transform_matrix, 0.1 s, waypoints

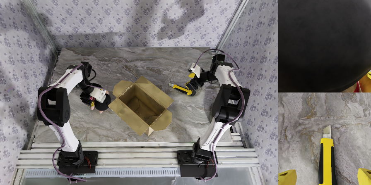R 404 -297 122, 31 59 -75, 88 -48 -1, 65. L 317 240 67, -8 -21 -97, -90 44 -2, 68. Camera -160 -5 957, 50 0 -86, -1 -100 0
right matrix: 0.366 0.878 0.308 0.404 0.652 -0.478 0.588 -0.297 0.664 -0.014 -0.748 0.122; gripper: 0.065
left matrix: -0.434 -0.897 -0.080 0.317 -0.872 0.441 -0.211 0.240 0.225 -0.021 -0.974 0.067; gripper: 0.068

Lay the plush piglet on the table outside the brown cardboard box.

right matrix: 0.359 0.880 0.311 0.403 0.655 -0.475 0.588 -0.296 0.665 -0.007 -0.747 0.122
left matrix: -0.438 -0.894 -0.096 0.310 -0.875 0.449 -0.180 0.247 0.204 0.006 -0.979 0.056; gripper: 0.089
